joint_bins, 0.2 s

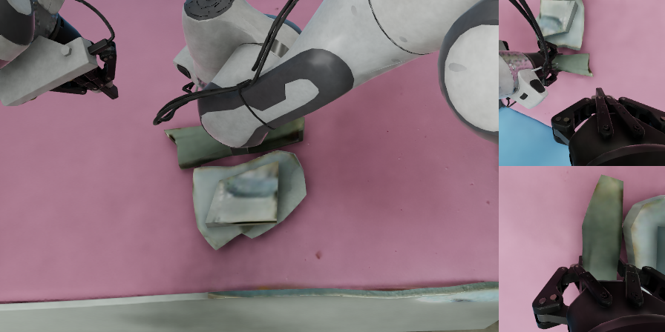R joints 11 42 31 -107 -33 141 -39, 482 126 20, 0 0 -100, -99 -14 0, 62. L joints -12 -6 23 -142 -23 136 11, 470 313 189, 7 -29 -95, -24 92 -30, 0. Camera -1 -2 847, 45 11 -89, 5 -99 -10

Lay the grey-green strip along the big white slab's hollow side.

128 128 128 128 128 128 128 65 128 128 128 128 128 128 128 1
